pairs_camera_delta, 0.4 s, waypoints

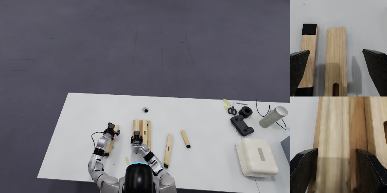R -59 291 1221, -3 -16 99, 100 1 3, 49. L -229 245 1229, 10 -15 98, 98 16 -8, 70. Camera 1207, 3 -57 -82

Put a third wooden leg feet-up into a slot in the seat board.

R: position x=+2 y=-3 z=-10 rotation rx=+0.3 ry=+0.9 rz=+0.0 grip=-1 | L: position x=-1 y=+7 z=-2 rotation rx=-0.1 ry=+0.6 rz=+0.0 grip=-9
